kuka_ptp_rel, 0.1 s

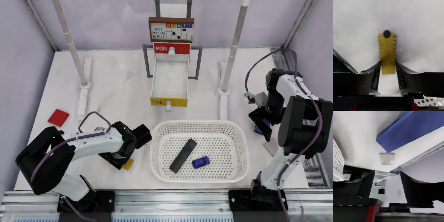R joints -11 102 71 -69 9 -39, 236 -400 79, -20 -11 -97, 48 -88 0, 80. L joints -48 85 40 -54 -29 -110, 162 202 17, 25 43 -87, 86 -50 0, 43. Camera -175 0 944, 51 2 -86, 0 -100 -2

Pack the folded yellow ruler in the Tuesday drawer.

R: GRIP(80.8)
L: PTP_REL {A1 -0.14, A2 -1.77, A3 1.88, A4 -3.07, A5 0.38, A6 -0.07}
L: GRIP(0.0)
